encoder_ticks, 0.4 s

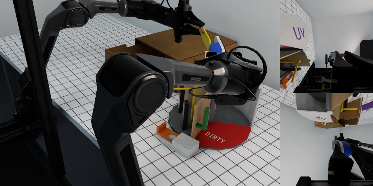R joints -5 81 -57 89 57 75, 374 -150 294, 59 77 -25, -79 61 1, 34. L joints -14 121 -106 -90 67 12, 467 7 314, 21 -97 -8, -4 -10 99, 20. Camera -207 -587 626, 51 68 -53, 80 -60 0
1988,2972,1396,3062,2693,2905,34,1887,3419,840,1021,2814,2184,20

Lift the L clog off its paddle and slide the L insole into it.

1988,2972,1396,3062,2693,2905,0,1868,3454,775,1035,2800,2141,0
